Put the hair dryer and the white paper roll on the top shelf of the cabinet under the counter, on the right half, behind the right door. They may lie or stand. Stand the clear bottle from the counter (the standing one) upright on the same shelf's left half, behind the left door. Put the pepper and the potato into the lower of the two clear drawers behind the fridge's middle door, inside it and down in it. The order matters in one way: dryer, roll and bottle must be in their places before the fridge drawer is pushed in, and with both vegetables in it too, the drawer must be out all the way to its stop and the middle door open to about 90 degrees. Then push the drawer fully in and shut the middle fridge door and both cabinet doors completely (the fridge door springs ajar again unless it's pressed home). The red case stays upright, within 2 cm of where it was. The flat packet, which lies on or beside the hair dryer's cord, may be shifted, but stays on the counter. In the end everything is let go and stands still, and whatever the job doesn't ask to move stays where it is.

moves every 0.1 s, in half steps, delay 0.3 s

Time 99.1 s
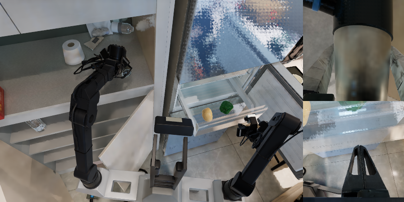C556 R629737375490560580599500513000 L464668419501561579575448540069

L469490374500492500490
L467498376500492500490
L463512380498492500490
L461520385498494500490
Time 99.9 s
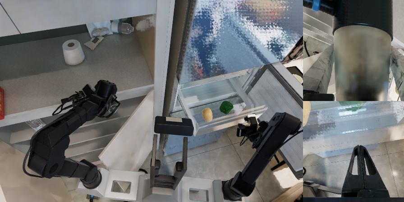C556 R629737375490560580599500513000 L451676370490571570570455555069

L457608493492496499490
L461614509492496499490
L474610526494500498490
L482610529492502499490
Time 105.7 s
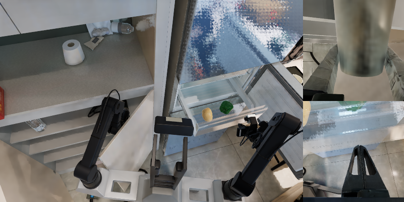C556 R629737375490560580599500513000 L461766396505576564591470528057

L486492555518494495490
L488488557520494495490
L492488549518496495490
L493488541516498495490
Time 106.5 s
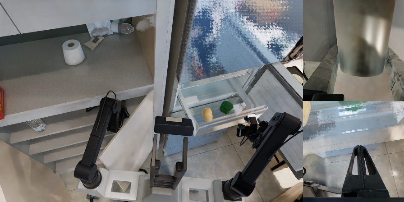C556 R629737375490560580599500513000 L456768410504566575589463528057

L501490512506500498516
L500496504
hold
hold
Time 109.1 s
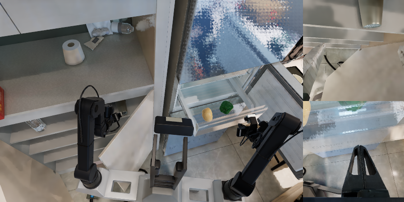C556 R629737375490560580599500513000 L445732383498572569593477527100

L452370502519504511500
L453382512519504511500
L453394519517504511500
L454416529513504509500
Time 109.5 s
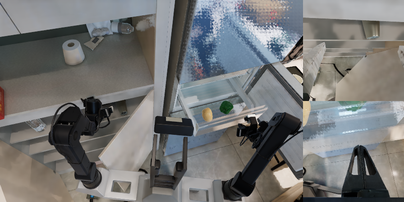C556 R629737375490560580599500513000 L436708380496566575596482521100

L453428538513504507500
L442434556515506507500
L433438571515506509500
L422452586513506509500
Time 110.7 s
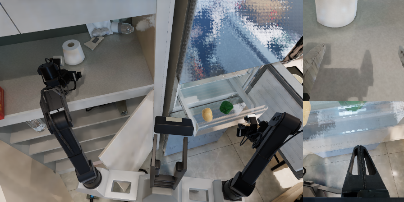C556 R629737375490560580599500513000 L400672419505537593600495497100

L470496534506502504500
L487498515
L494498504
hold
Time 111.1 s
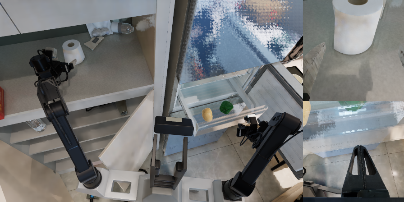C556 R629737375490560580599500513000 L390670432508529595600499492100

hold
hold
L501504508
L501508518496502500500
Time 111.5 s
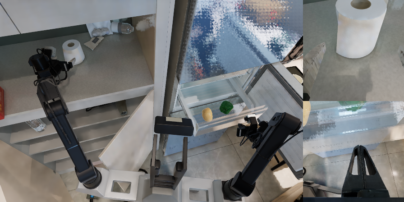C556 R629737375490560580599500513000 L389669434508528596600499492100

L505518540490502501500
L508526558486500501500
L513528567490500501500
L513526565494502500500
L511526563
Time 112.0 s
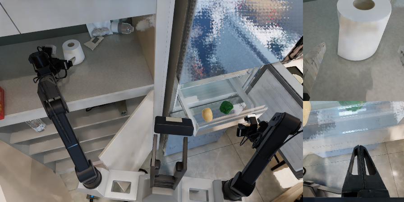C556 R629737375490560580599500513000 L388671438508532594600499492100

L509526564
L510522555
L510518547
L507512536
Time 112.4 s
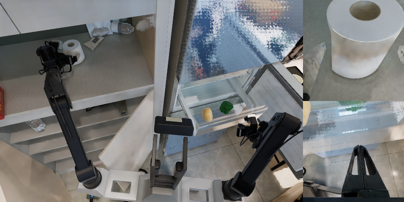C556 R629737375490560580599500513000 L389676450508536593600500491100

L506510530
L505506516
L505504508
L504502502500500500460
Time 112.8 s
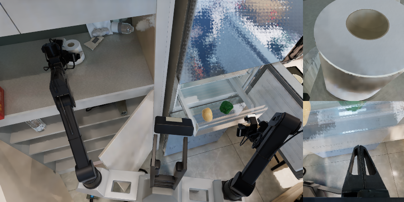C556 R629737375490560580599500513000 L390679458508536593600500491100

L504502502500500500460
L504502502500500500460
L504502502500500500460
L504502502500500500460
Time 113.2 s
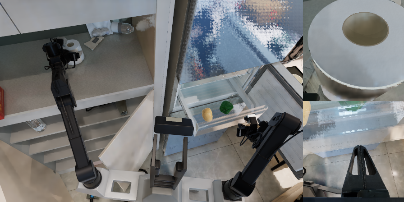C556 R629737375490560580599500513000 L390679459509536593600500491087

L502504502
L502504502
L504502502
L504500502
L504502502
L504502502
L504502502
L504502502
L504502502
L504504502
L504502502
L504504502
L504502502
L504502502
L504502502
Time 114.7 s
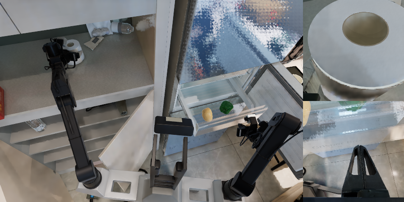C556 R629737375490560580599500513000 L390679459508535593600500491087

L504502502
L504502502
L504502502
L504502502
L504502502
L504502502
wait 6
L502490494
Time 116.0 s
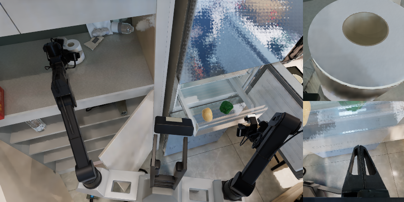C556 R629737375490560580599500513000 L391679460508535593600500491087

L503478488
L506462469498498500490
L507444455498496500490
L515442429496486500490
L521446406494480500490
L532460385492478501490
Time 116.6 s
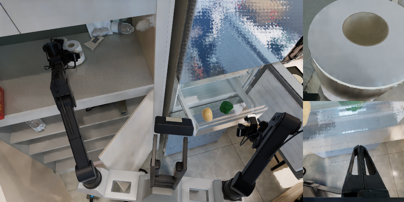C556 R629737375490560580599500513000 L392678456508539592600498492087

L539470379492478501490
L541478373492476499490
L539480371494476498490
L539484373496478500490
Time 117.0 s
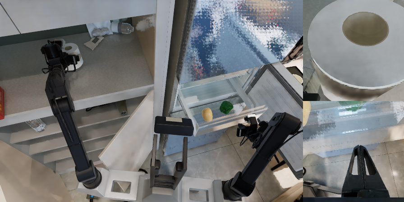C556 R629737375490560580599500513000 L396670438495544590600499506087

L539486373496478500490
L539494373496476500490
L539498373496476500490
L537510375498476500490
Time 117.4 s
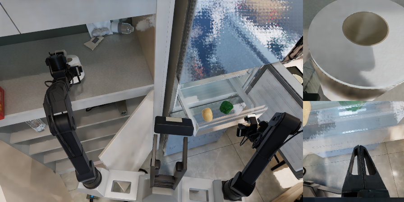C556 R629737375490560580599500513000 L403668413480550584597499524087

L535520377498476502490
L532542385498476502490
L528562394496476500490
L522590416494474500490
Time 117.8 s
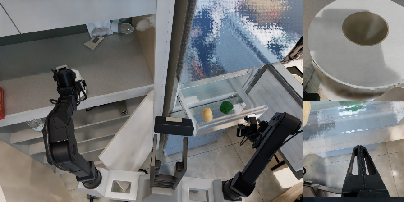C556 R629737375490560580599500513000 L410669388464552577591500542087

L517606437496472500490
L513624461494474500490
L508634477490476503490
L504638494490474503490
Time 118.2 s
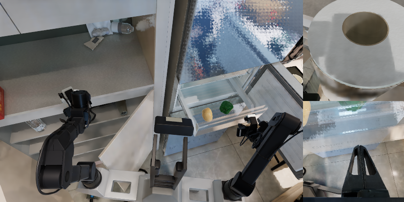C556 R629737375490560580599500513000 L414682369448553567580501561087

L502636504492474505490
L499634516492476507490
L496632526494478506490
L493626539499480508490
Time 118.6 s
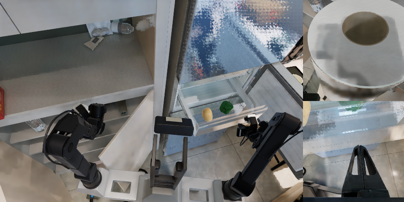C556 R629737375490560580599500513000 L415707366435553554566503575087

L492620549503480510490
L493612565509484511490
L493604573511486513490
L495586573513490511490
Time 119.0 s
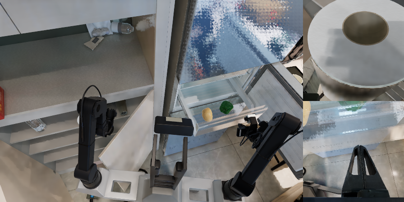C556 R629737375490560580599500513000 L414732371425551543553506585087

L495570571513492509490
L493548569513494507490
L493534567511494507490
L492516561508494505490
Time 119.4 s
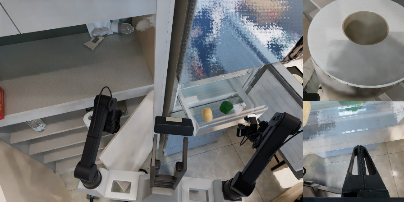C556 R629737375490560580599500513000 L414751384418542539545505589087

L494506557504498504490
L502500556
L506500558504500502490
L508506548504502500490
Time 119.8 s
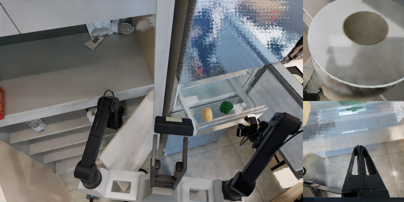C556 R629737375490560580599500513000 L414758396416537540543502590087

L505510536
L502512522
L497510514
L496506506
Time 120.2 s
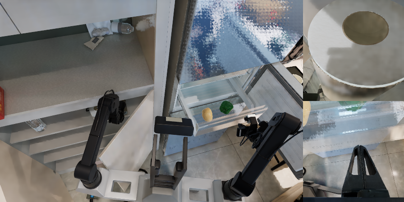C556 R629737375490560580599500513000 L415759406416536541544500590087

L496502504
L496502502500502500515
L496502502500502500515
L496502500500500500511
